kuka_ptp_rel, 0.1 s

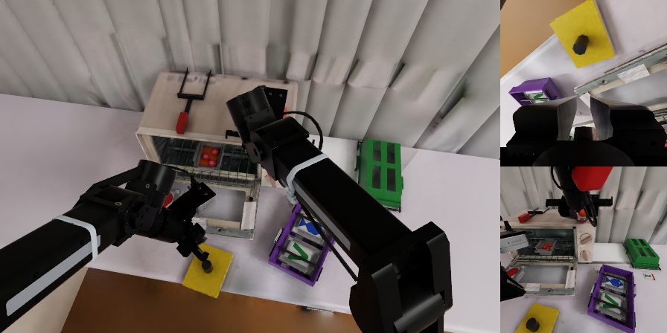R joints 35 121 106 -36 26 30, 490 12 221, 69 -5 -72, 6 100 -1, 29. L joints -13 81 46 -35 20 24, 273 135 142, 20 -41 -89, 62 76 -20, 16. Camera 47 -2 793, 53 8 -84, 14 -99 0

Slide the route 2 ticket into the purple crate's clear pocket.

R: PTP_REL {A1 -0.85, A2 -0.58, A3 1.49, A4 -3.41, A5 -1.72, A6 3.44}
R: GRIP(23.3)
L: GRIP(16.2)
